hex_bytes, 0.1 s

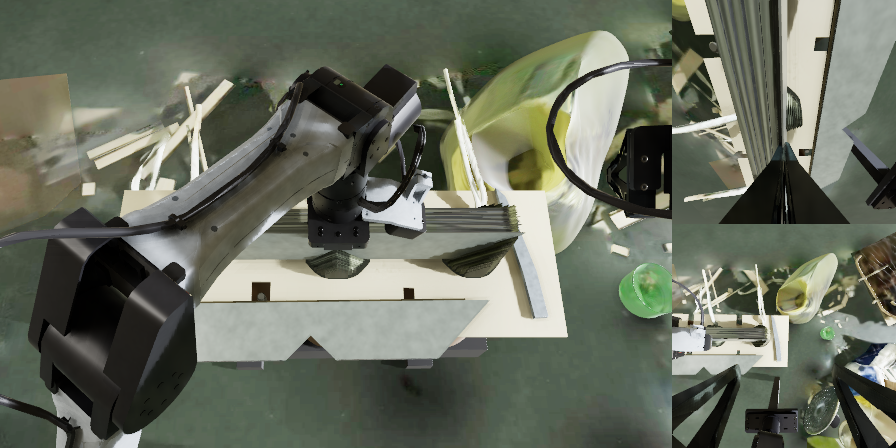R 292 402 232, 0 88 48, 100 -2 3, 98. L 5 622 270, -1 100 0, 1 0 -100, 2. Camera 712, 1 91 41, 100 -1 0

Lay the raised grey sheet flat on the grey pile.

80080080080080080000080280B7987F480A7FCFFF
